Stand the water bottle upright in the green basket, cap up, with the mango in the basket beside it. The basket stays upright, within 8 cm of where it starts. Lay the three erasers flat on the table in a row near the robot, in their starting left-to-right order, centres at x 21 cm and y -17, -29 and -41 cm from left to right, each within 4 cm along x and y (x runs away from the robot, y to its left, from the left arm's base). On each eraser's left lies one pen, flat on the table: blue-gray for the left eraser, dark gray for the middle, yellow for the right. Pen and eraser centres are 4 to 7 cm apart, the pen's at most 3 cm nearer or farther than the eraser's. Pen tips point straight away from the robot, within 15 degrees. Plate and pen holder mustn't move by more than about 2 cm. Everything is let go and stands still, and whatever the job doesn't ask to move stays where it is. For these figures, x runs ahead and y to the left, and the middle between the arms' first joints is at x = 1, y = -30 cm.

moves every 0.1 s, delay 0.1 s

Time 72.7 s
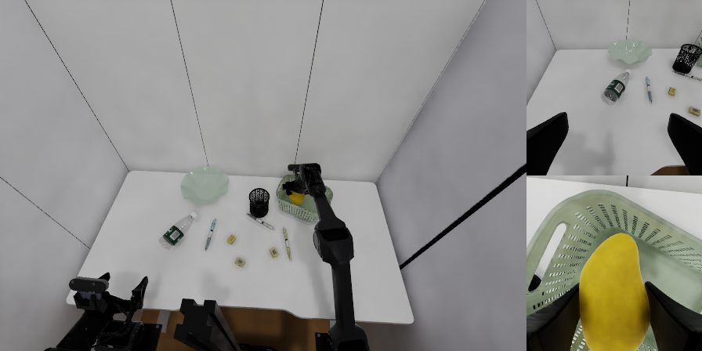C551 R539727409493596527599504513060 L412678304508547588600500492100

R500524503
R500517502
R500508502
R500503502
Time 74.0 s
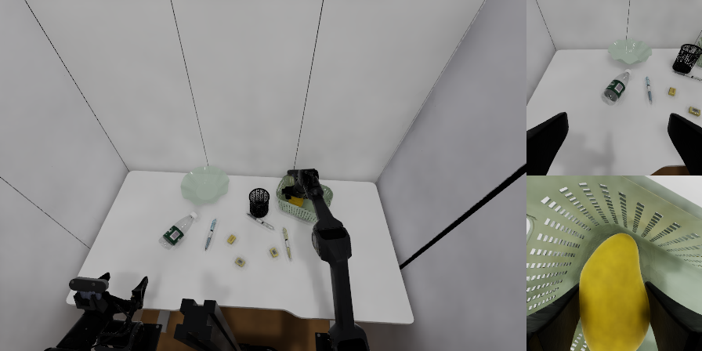C551 R539735410493596525599504512060 L412678304508547588600500492100

R500500499499500500518 L501511516482502504488
R500488498501500500511 L501521532467505508494
R500476497 L502527544456508511500
R498455491503498502500 L503534557452512512500
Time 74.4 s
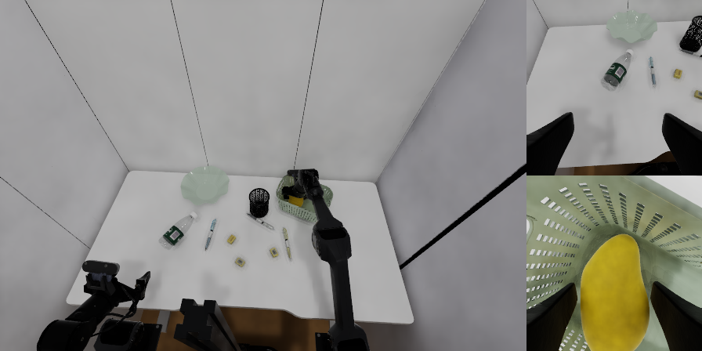C551 R539735410493596526599503512077 L413684311506569572599503489088

R496435487505495504500 L503539564453514512500
R489425476506488508500 L503541568460516510500
R484425467505483512500 L503542570466517508500
R476433457505476516500 L503541570474517506500
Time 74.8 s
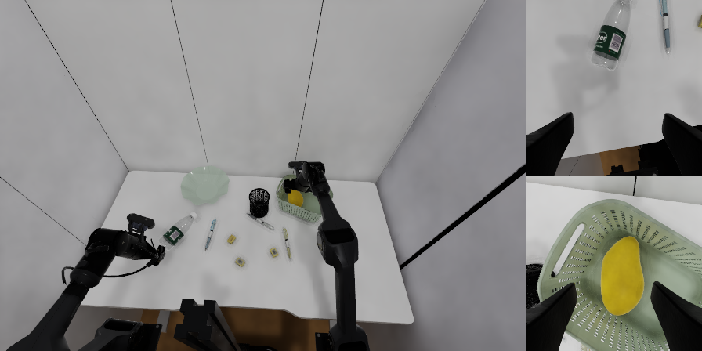C551 R537716406486594531598508520077 L415698332502597526595506471088

R471439451506472519500 L502540569480517505500
R466444446509470522500 L502535560487515503500
R463446444513470524500 L501531552491514502500
R462448444518472525500 L501523537494511502500
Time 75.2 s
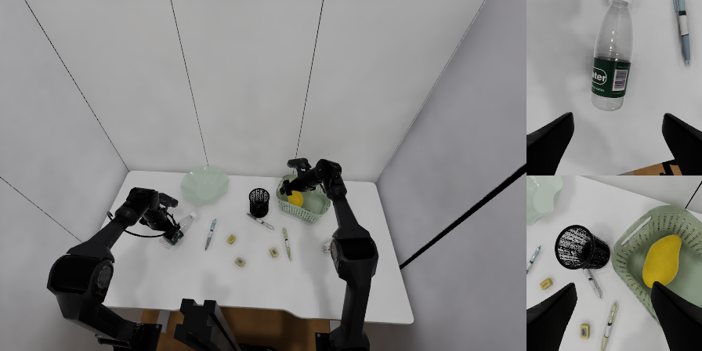C551 R527696391457585529583526549077 L417712355499600504588503453088

R462448445521474525500 L501516528496508502500
R463449447524478525500 L500508515497505501500
R463449447525482524500 L500502506498503501500
R468455454524487521500
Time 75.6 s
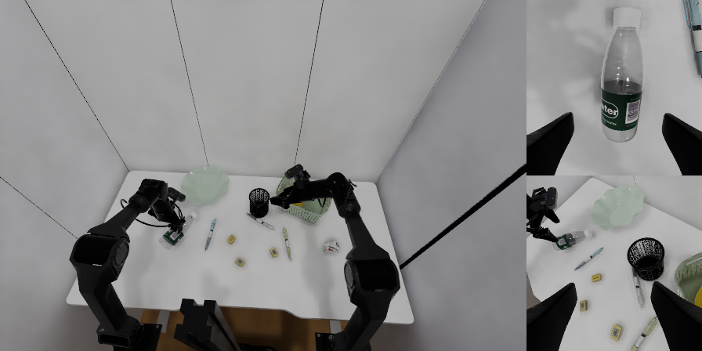C551 R514680373427562530558531576077 L417717364498600500585502447088

R473460460522490518500
R478469470517493513500
R483476476513494510500
R489485486508496506500
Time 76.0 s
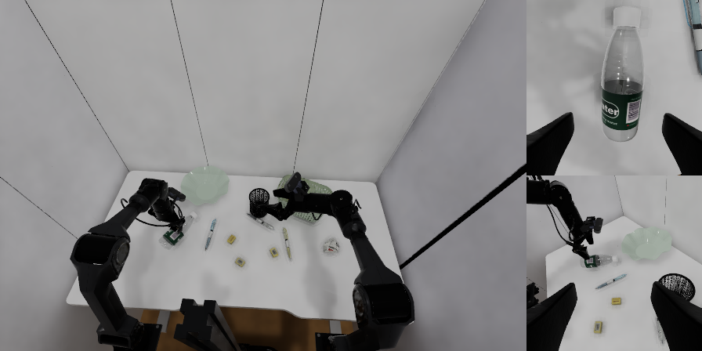C551 R506668362415541534545521587077 L417717364497600499584502446088

R494491491504498504500
R496494494
R496495495
R496495495
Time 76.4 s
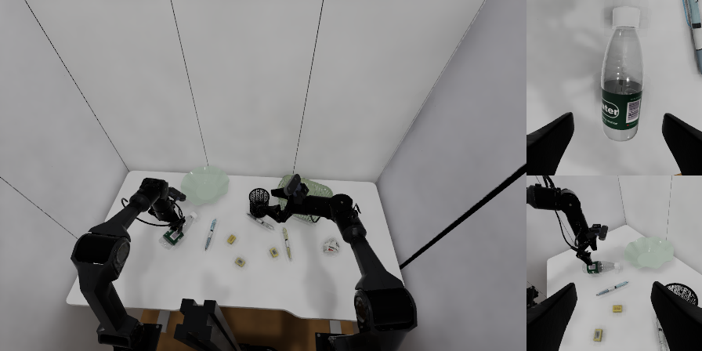C551 R505666361414536535544518588077 L417717364497600499584502445088

R496495494
R496495494
R496495494
R497495495
R497495495
R497496495
R497497495
R497497496
R498497496
R498497496
R498497496
R498497496
R498497496
R498497497
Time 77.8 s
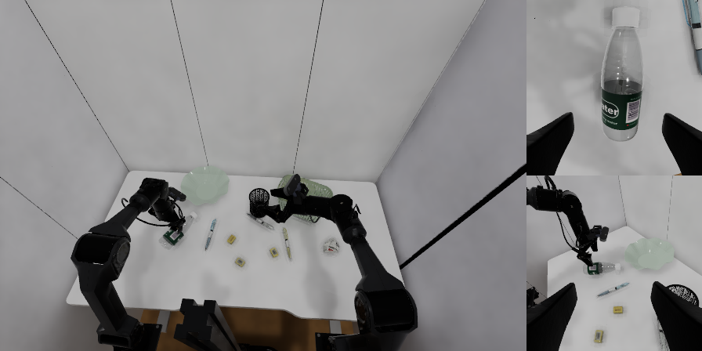C551 R504666361414536536544518588077 L417717364497600499584502445088

R498498497
R498499498
R499499498
R499499498
R499499498
R499499498
R499499498
R499499498
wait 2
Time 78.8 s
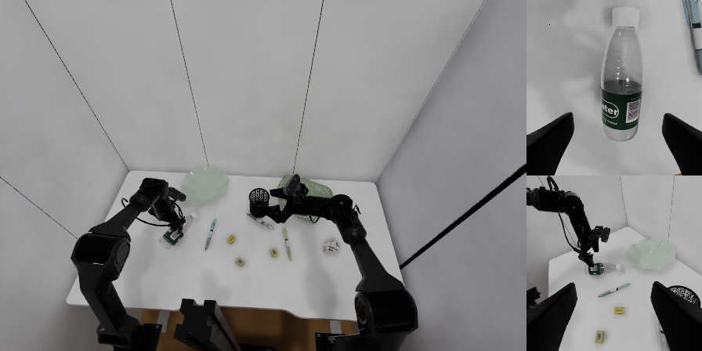C551 R504665360413535535543518588077 L417717364497600499584502445088

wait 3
L501510499
L502520498498501500500
L503532496497502500500
L502541496497502500500
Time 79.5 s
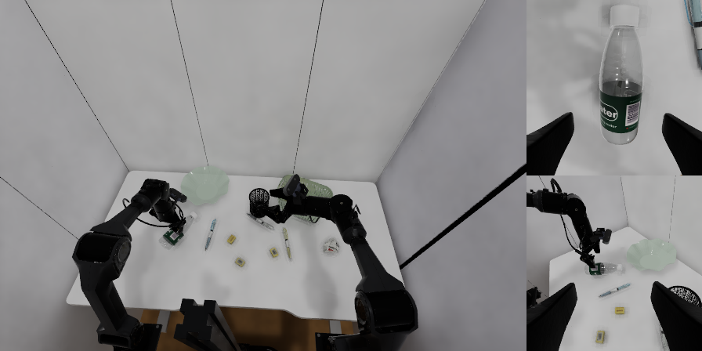C551 R504665360413535535543518589077 L417719364497600498584502445088

L501539496
L500534498
L500525499
L500518499
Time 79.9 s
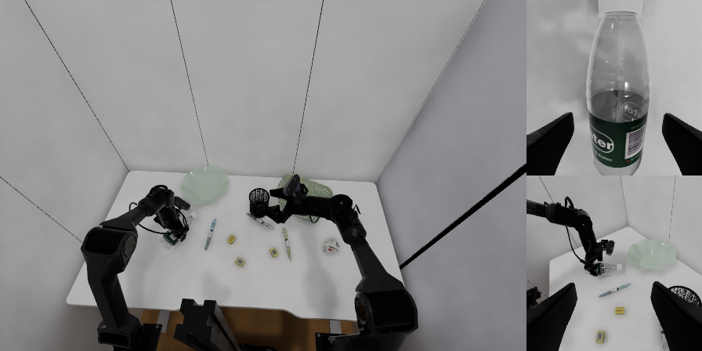C551 R504665360413535535543518589077 L418732363497600495583500444088

L500511498
L499507498
L499504498
L500503498
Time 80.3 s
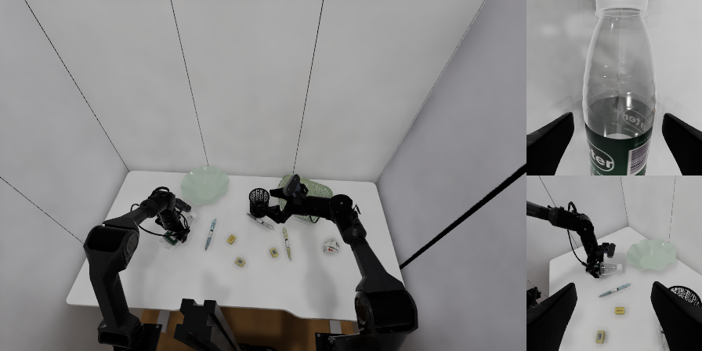C551 R504665360413535535543518589077 L418735363497600496583500443088

L500503497
L499503497
L499503498
L499503498
L499503497
L499503497
L499503498
L499503498
L499503498
L499503498500500500495
L500503498500500500495
L499503498500500500490
L499503498500500500490
